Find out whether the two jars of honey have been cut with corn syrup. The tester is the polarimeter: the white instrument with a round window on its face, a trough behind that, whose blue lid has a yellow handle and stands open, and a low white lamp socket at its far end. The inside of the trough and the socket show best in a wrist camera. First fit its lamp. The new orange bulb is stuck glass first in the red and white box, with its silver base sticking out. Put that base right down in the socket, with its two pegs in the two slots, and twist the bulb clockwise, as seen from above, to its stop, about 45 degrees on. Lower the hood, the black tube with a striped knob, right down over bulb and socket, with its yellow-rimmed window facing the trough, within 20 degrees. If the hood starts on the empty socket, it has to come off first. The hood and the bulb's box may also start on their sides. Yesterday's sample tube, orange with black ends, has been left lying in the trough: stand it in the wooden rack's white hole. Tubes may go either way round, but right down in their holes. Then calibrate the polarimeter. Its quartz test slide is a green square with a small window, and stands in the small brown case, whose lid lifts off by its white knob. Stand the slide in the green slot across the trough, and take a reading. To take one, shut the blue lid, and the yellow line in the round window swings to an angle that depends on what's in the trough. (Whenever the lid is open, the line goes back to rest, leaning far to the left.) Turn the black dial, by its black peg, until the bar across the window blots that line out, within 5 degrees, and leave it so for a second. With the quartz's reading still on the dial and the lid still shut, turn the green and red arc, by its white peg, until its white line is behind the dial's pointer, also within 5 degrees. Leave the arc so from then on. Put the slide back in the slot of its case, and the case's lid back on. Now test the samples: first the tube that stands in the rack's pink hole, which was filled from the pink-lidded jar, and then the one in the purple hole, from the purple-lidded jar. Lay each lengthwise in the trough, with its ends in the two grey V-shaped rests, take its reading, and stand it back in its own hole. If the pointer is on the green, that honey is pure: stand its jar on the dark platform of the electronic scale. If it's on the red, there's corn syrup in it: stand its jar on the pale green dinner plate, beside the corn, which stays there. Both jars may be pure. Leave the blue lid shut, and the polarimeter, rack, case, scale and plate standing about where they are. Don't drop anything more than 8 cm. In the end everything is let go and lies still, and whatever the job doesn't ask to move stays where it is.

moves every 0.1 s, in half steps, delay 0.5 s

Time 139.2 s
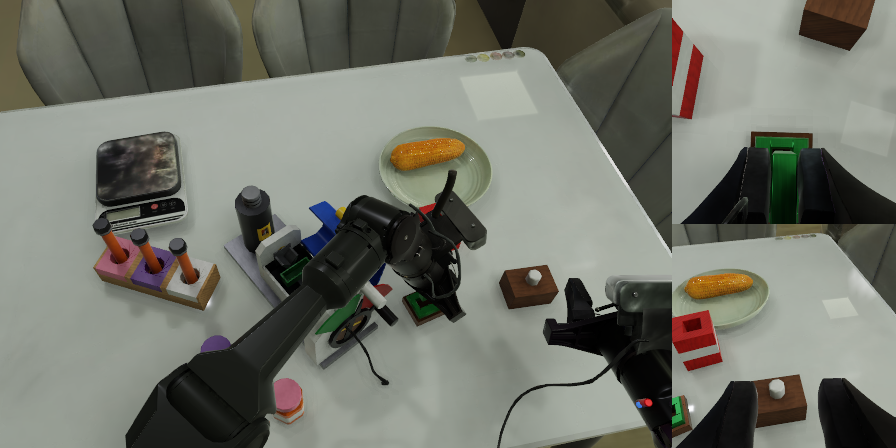C555 R575642328500542591600500500030 L538670346545587521542500409012

hold
L496502501498500502500
L492506501495500503500
L492512501
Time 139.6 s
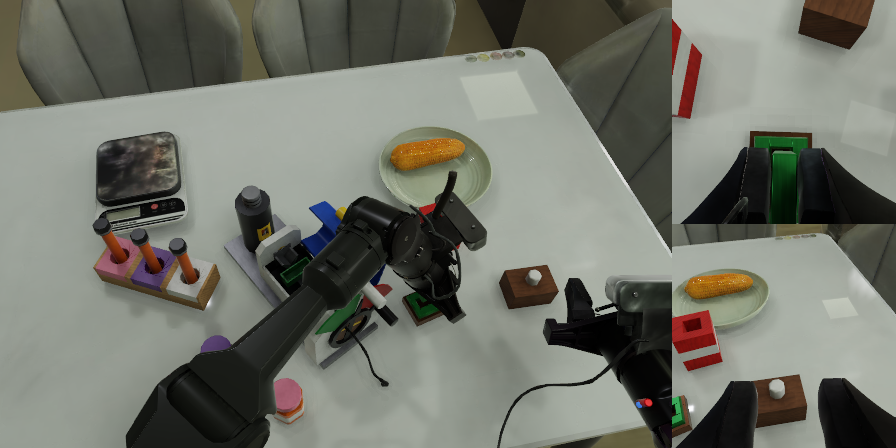C555 R575642328500542591600500500030 L538670346545587521542500409012

L492522499
L494526501
L494526501
L495522503
L495522503
L495520503
